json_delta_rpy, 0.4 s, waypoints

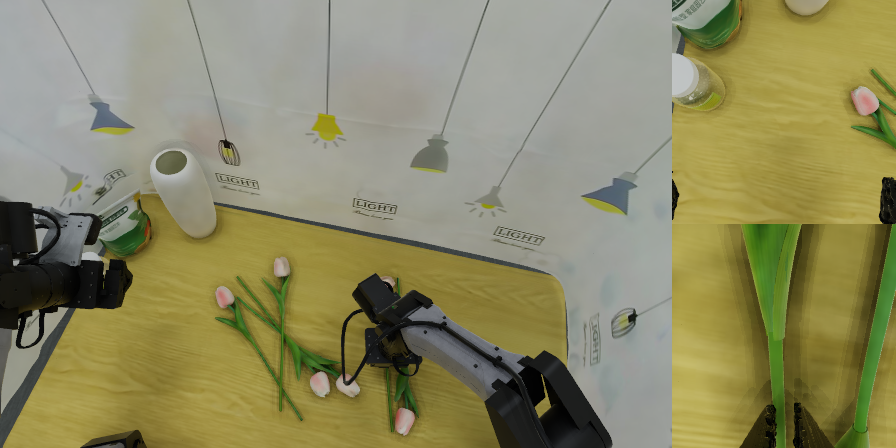R 227 -125 18, -2 -1 -100, 7 -100 1, 11. L 257 359 270, 46 0 -89, 1 -100 1, 94. Camera 25 -14 895, 50 1 -87, 7 -100 2

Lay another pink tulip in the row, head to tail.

{"right": {"position": {"x": 18.0, "y": 11.8, "z": 97.6}, "rotation": {"roll": 3.8, "pitch": -17.6, "yaw": -0.7}, "grip": 0.24}, "left": {"position": {"x": 0.7, "y": -0.1, "z": 0.4}, "rotation": {"roll": 0.3, "pitch": 0.1, "yaw": -0.1}}}
